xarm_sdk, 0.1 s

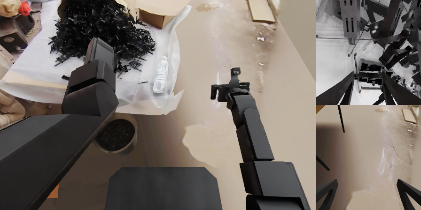R 602 -274 625, 84 -8 -54, -1 -99 13, 99. L 713 254 596, 28 -9 -96, 91 -30 29, 45. Base. Camera 219 26 1138, 49 0 -87, 0 -100 0
right.set_servo_cartesian([602.0, -274.0, 625.3, 166.2, -56.4, 11.0])
right.set_gripper_position(844)
left.set_servo_cartesian([713.4, 253.8, 595.6, 163.2, -0.2, 71.6])
left.set_gripper_position(382)
base.move(0.0, 0.0, 0.0)

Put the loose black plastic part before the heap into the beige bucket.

left.set_servo_cartesian([713.3, 254.0, 595.6, 163.2, -0.2, 71.6])
left.set_gripper_position(335)
base.move(-0.2, 0.1, 0.0)
